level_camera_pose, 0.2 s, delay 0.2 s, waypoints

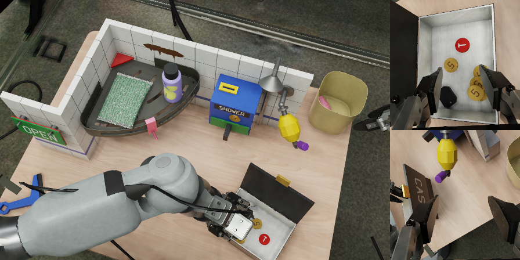R 337 729 365, -54 83 15, 70 35 62, 59. L 113 919 200, 51 86 -4, -51 27 -82, 42. Camera 994, 0 90 43, 100 0 0
R584682341446583515570535562059 L528730300551586496449527418042

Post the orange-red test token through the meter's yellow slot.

R584682341446583515571535561060 L534732301543587474446501416042
